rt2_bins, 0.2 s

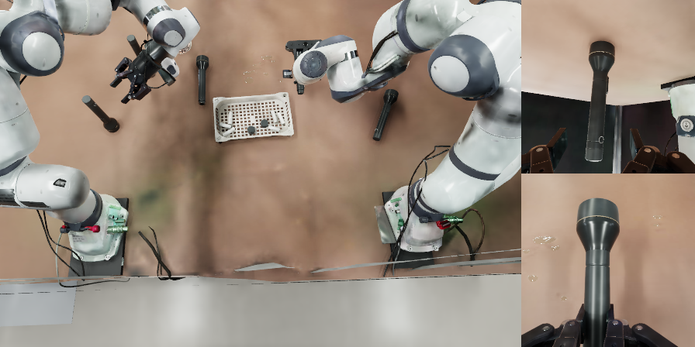R 481 -170 85, 51 -2 -86, 0 -100 2, 22. L 377 446 161, -49 77 -41, -83 -56 -5, 69. Camera -232 -19 1112, 31 0 -95, -3 -100 -1

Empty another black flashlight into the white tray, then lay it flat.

0 130 126 109 128 133 128 255 127 135 127 131 129 125 56
